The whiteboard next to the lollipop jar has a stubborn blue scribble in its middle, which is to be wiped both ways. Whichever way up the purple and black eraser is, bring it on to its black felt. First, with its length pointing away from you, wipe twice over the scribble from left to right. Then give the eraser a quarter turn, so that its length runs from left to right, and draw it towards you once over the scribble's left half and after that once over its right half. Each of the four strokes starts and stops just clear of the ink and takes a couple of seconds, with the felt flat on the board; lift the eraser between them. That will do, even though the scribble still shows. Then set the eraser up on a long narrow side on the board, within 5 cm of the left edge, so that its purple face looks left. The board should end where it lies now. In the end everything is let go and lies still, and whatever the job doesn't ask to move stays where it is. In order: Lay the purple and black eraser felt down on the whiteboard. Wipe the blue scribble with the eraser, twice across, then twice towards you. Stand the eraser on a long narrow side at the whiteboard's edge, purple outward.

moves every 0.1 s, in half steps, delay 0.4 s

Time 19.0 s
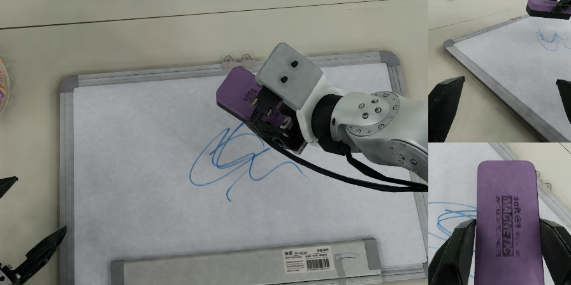C571 R514658315439571534547498588049e571617269 L455657284566522572575493434082e446641210

R500506522500476494490
R515502517502492496490
R517498509
R508496505
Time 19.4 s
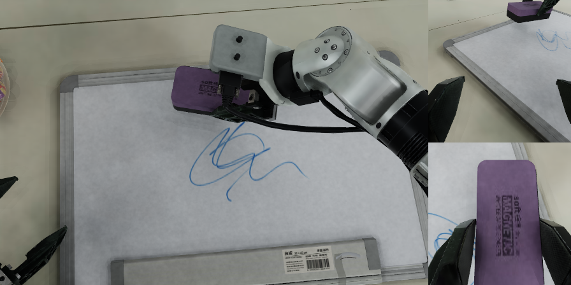C571 R502659319432573505506498600049e557615276 L455657284566522572575493434082e446641210

R508498505
R508498505
R504496502
hold
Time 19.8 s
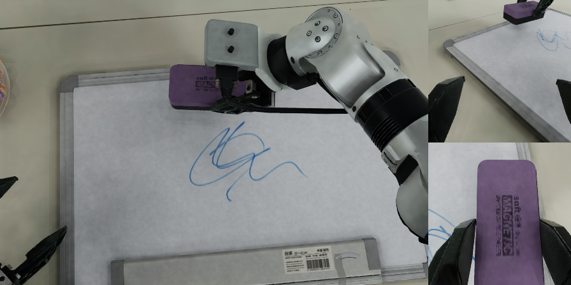C571 R503660321432574504504497600049e552615277 L455657284566522572575493434082e446641210

hold
R496498500
hold
hold
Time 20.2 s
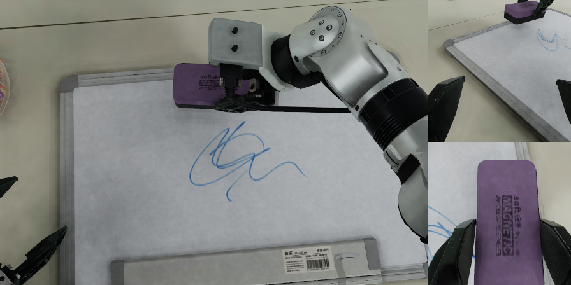C571 R504660321433574505504497600049e552614277 L455657284566522572575493434082e446641210

hold
R500514502500502500490
R502530502500504500490
R504542502500506500490
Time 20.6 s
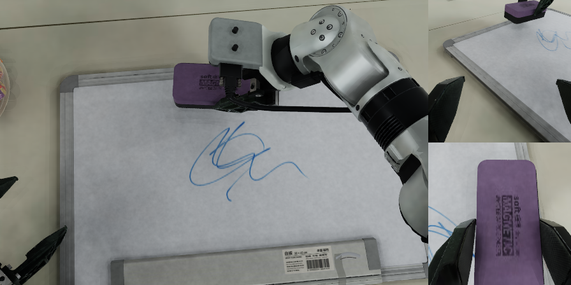C571 R504660321433574505504497600049e552615277 L455657284566522572575493434082e446641210

R508548503500506498490
R508532499
R509518493500498498490
R508510479498490498490
R506508470496484498490
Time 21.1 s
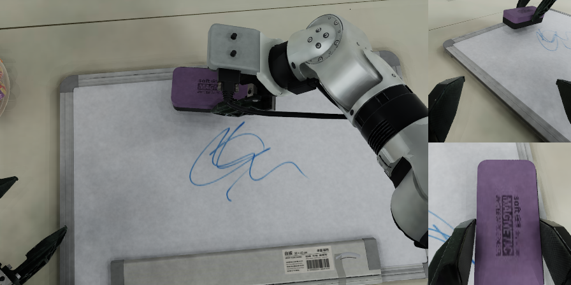C571 R503665321432573506507498600049e551617277 L455657284566522572575493434082e446641210

R507508458496478498490
R506508450494476498490
R506508440494480498490
R505508436496486498490
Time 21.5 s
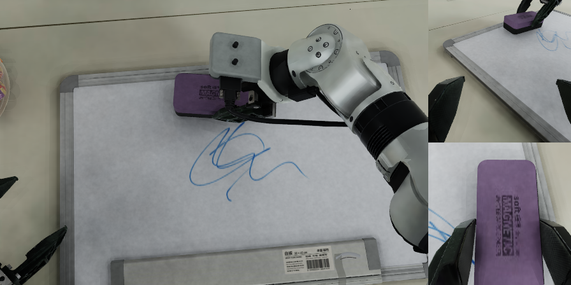C571 R504666319432573504503498600049e552618276 L455657284566522572575493434082e446641210

R503506430498492500490
R499506426
R500506424
R499506426
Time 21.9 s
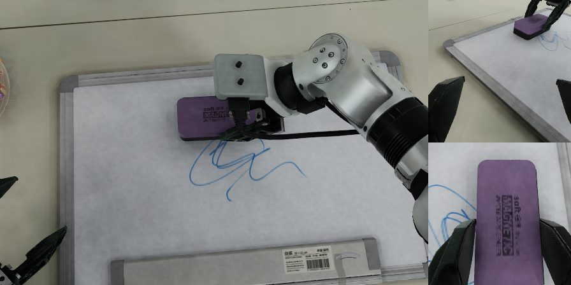C571 R506666310433574495492499600049e560618274 L455657284566522572575493434082e446641210

R499506426
R501506426
R503506428
R503504428e528516474
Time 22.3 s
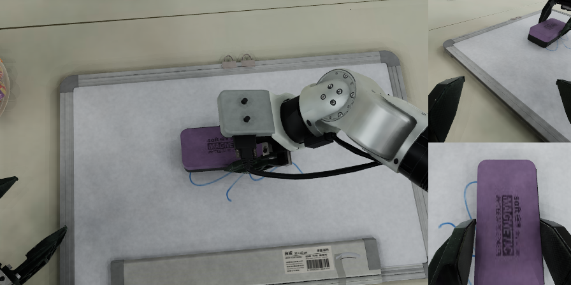C571 R507666299432573495491499600049e569617271 L455657284566522572575493434082e446641210

R505504434e526516474
R506504440
R507504454
R505504458
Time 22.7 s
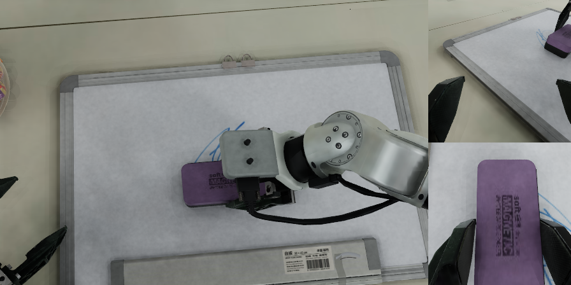C571 R507666289432573494491499600050e574617268 L455657284566522572575493434082e446641210

R502504468
R504504476
R508476501498504500490
R511448519
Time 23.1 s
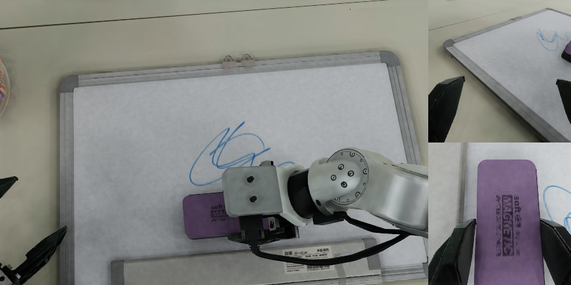C571 R508666281432573494490499600049e577618264 L455657284566522572575493434082e446641210

R521454566500508500490
R529478600500510502490
R540498631502514500490
R544502644506514500490
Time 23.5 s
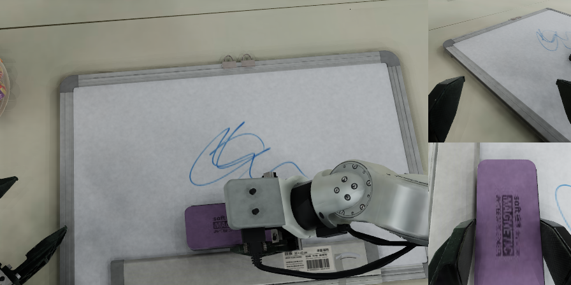C571 R509661282433574494491500600049e578617265 L455657284566522572575493434082e446641210

R548504642504514498490
R554508642504516498490
R548520610504514496490
R544534577502512496490
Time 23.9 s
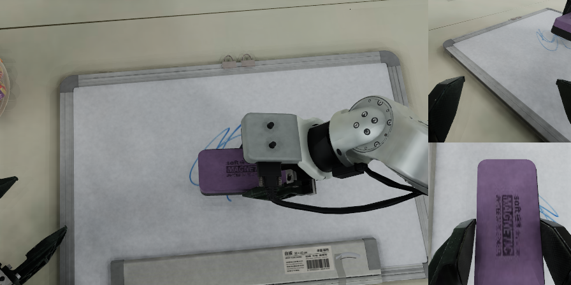C571 R513659300431573498497500600049e574615268 L455657284566522572575493434082e446641210

R533538539500506496490
R523534518
R518526505
R510522501
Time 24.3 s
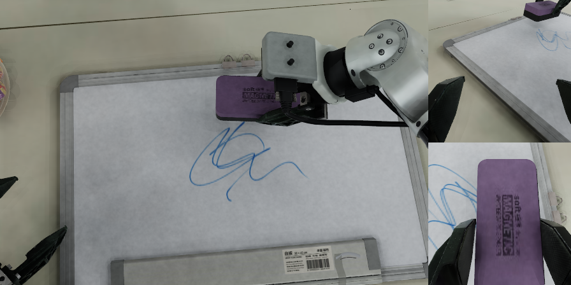C571 R518661319431572504504498600049e563616274 L455657284566522572575493434082e446641210

R509518493500498496490
R509512487498494496490
R506508472496488498490
R507510464494484498490
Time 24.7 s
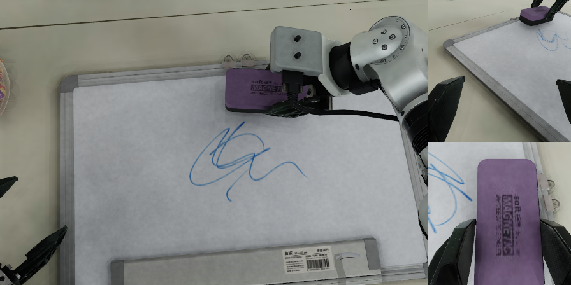C571 R520666322431573505504498600049e558618275 L455657284566522572575493434082e446641210

R506508448494480498490
R506508442494480498490
R505508434494486498490
R499506430496492500490
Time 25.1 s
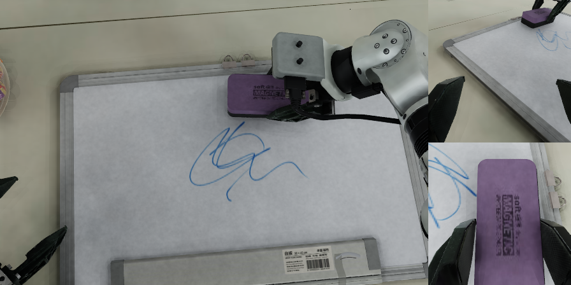C571 R521666319432573501500498600049e561619274 L455657284566522572575493434082e446641210

R500506424
R498506422e553508458
R496506423e547508457
R499506426
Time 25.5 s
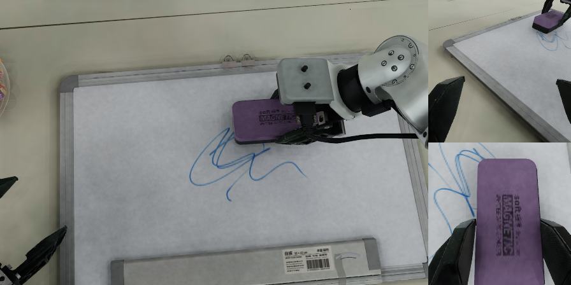C571 R523666310433574495492499600049e569619270 L455657284566522572575493434082e446641210

R505504430
R505504428
R503504430
R503504432
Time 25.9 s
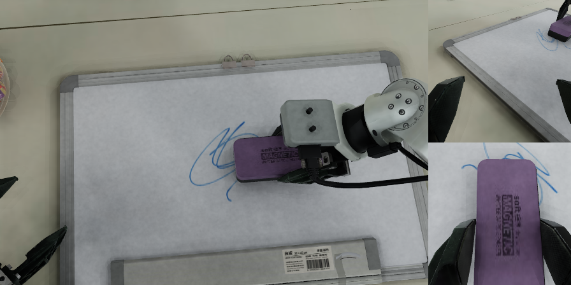C571 R523666298432573494491500600049e578618263 L455657284566522572575493434082e446641210

R502504442
R504504448
R503504464 L508494499508510507500
R502504474 L514488497515520513500
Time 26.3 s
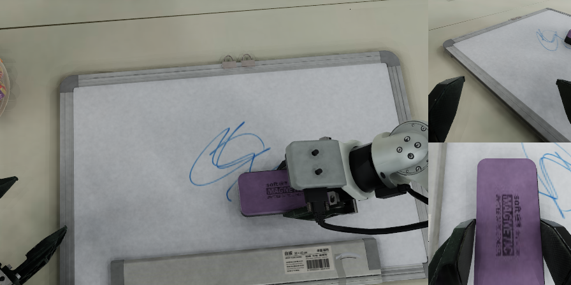C571 R524666287433574494490499600049e584616258 L455657284566522572575493434082e446641210

R495474486494504500490 L522482498524532524495
R491444491488506501490 L528480496530540530495
R462440495470516502490 L533478494532546532495
R436454495452524502490 L533480492532546532500
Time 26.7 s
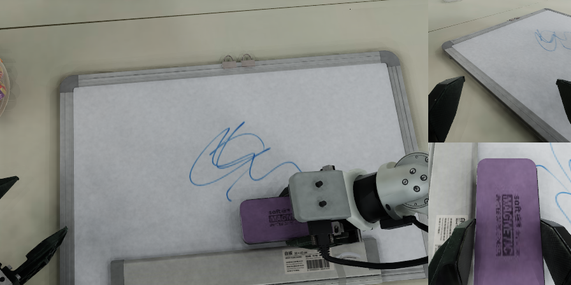C571 R524666280433574493490500599049e586614255 L456655284568521570572498430082e446641211

R424468494440530500490 L533480492532546532495e474476532
R432476501438534495490 L533480492534546533500e472470532
R434478503436534495490 L535476493534548531495
R431476505436534497490e425528545 L536474495534546529500
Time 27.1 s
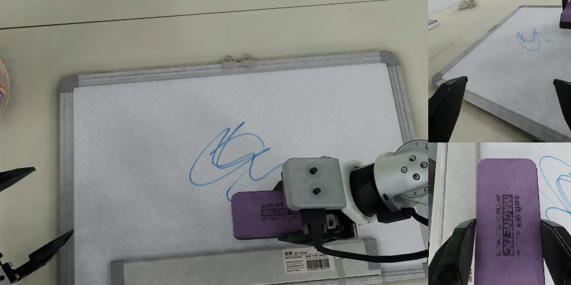C571 R517656280431571488495513599049e583612259 L461651284581523554549524416076e444640217

R429474507438534499490e425526537 L533476492534546531495
R429470507440534500490 L531480492534546533500e483470539
R441472510448528500490 L525484494528540528500e481466535
R449476506454524501490 L521486493522534522500
